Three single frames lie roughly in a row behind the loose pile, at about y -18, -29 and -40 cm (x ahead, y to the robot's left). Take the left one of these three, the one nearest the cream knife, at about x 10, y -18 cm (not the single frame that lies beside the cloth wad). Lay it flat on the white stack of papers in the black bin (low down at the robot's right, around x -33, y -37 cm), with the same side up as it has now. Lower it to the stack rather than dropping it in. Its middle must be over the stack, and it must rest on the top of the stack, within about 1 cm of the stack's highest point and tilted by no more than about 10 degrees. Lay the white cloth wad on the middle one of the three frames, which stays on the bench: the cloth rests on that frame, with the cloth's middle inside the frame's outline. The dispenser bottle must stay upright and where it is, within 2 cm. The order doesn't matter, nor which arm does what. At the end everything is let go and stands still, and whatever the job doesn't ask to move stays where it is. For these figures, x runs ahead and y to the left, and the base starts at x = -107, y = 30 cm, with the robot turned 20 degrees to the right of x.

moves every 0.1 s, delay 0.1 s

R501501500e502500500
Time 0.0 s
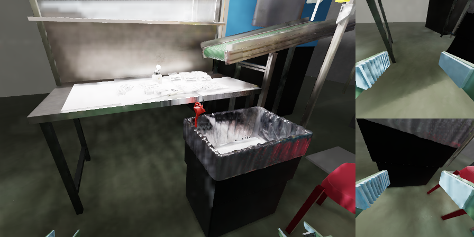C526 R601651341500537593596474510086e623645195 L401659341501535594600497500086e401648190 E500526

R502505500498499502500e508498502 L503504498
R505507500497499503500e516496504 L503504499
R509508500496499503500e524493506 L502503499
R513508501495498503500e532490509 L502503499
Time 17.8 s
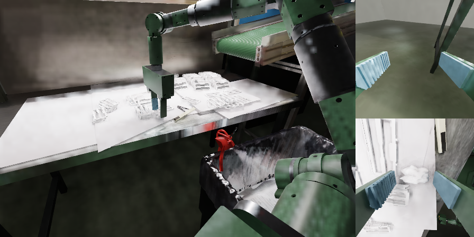C530 R486574393500600500552500415064e561483366 L361657244435535568572497570086e466645136 E456530

R500505500
R500505500
R500503500
hold
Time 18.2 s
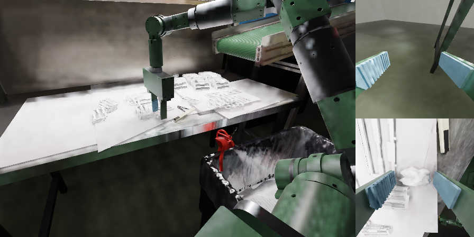C530 R486576393500600500552500415064e562485368 L361657244435535568572497570086e466645136 E456530

hold
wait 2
R500500500500500501467
R501500500500500501467
R501500500500500500481
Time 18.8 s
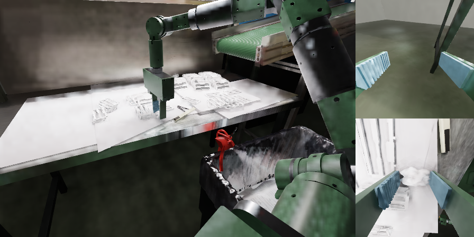C530 R486576393500600500552500415045e562485368 L361657244435535568572497570086e466645136 E456530

R500500500500500500490
R500501500500500500494
R500501500500500500495
R500500500500500500495
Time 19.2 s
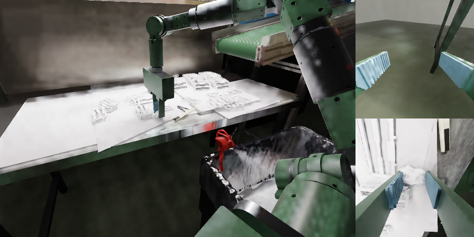C530 R486576393499600500552500415035e563485368 L361657244435535568572497570086e466645136 E456530

R500500500500500500495
R500500500500500500505
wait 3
R502485502
R504468503
R510466508
R515469513
R510483509
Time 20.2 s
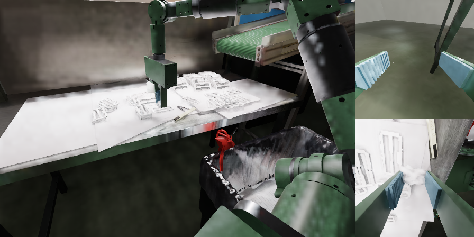C530 R490570391500600500552500415035e566489361 L362663239435535568572497570086e467651131 E456530

R503496502
hold
hold
hold
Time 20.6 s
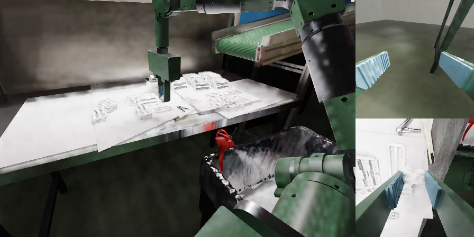C530 R491562397500600500552500414035e567483366 L361657244435535568572497570086e466645136 E456530

hold
R500500501e500500500
R502499504500497500500e501501501
R504499507501495500500e503502502
R506499511501493501500e506503504
R509499514500491501500e507504505
